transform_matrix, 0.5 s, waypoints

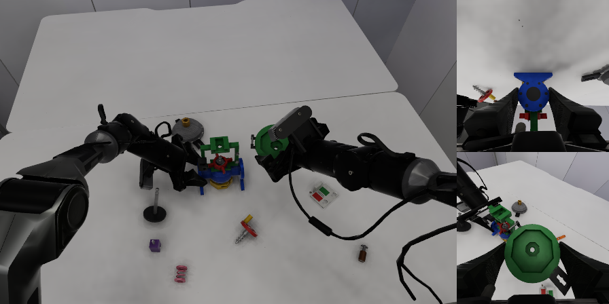R 414 -101 167, 71 36 -61, 56 -81 17, 92. L 444 68 44, 2 -64 -77, 100 3 0, 52. Camera 14 44 688, 60 -6 -80, -10 -99 0
right matrix: 0.425 0.564 0.708 0.414 0.465 -0.807 0.364 -0.101 0.777 0.174 -0.605 0.167; gripper: 0.092
left matrix: -0.025 1.000 0.017 0.444 0.765 0.030 -0.643 0.068 -0.643 -0.003 -0.766 0.044; gripper: 0.052

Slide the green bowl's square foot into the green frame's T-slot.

right matrix: 0.447 0.676 0.587 0.409 0.487 -0.734 0.474 -0.009 0.751 0.074 -0.657 0.187; gripper: 0.051
left matrix: -0.023 1.000 0.015 0.444 0.765 0.028 -0.644 0.068 -0.644 -0.003 -0.765 0.044; gripper: 0.011
